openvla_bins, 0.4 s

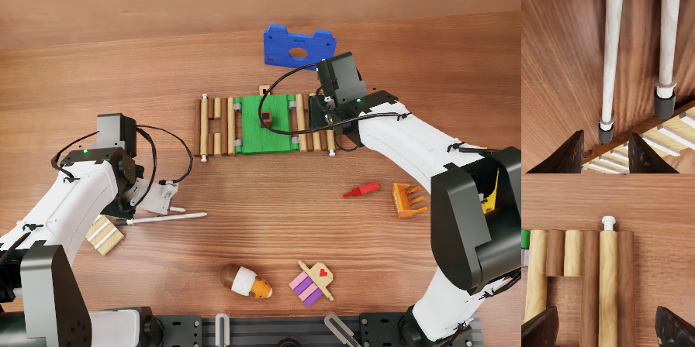R 150 -135 811, 2 -21 98, 100 -6 -3, 62. L -281 48 770, -30 23 92, -14 95 -29, 31. Camera 786, -4 -33 -94

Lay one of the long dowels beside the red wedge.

128 128 128 128 128 128 175 128 129 128 128 127 129 85
